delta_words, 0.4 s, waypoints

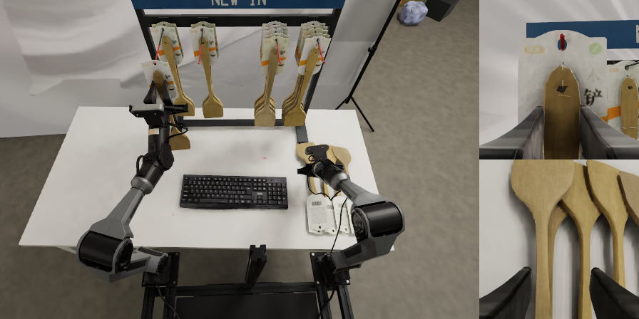R 315 912 501, 18 85 50, 98 -21 -1, 44. L -230 539 569, -4 -35 94, 100 1 5, 27. Camera 1016, 0 86 51, 100 0 0

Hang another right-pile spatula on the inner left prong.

R left 4 down 37 away 18 tipaway 1 close 1 L down 1 away 5 tipaway 0 close 27
